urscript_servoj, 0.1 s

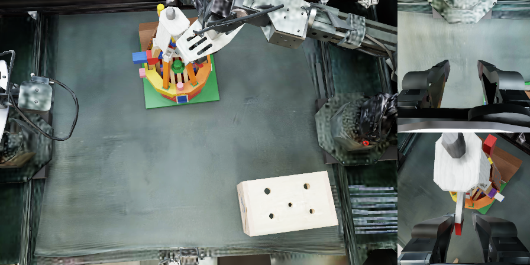R joints -17 2 -8 -1 75 37, 125 -40 276, 12 32 -94, 61 -77 -18, 24. L joints 0 -38 25 0 103 -1, 4 327 273, 0 0 -100, 100 1 0, 38. Camera -191 -26 901, 23 -2 -97, -5 -100 0
servoj([-0.2986, 0.0409, -0.1482, -0.0188, 1.3126, 0.6506]) # right
rq_move(160) # right
servoj([-0.0061, -0.6708, 0.4448, 0.0019, 1.7930, -0.0217]) # left
rq_move(101) # left

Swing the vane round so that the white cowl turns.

servoj([-0.2881, 0.0505, -0.1720, -0.0199, 1.3282, 0.7371]) # right
rq_move(158) # right
rq_move(96) # left
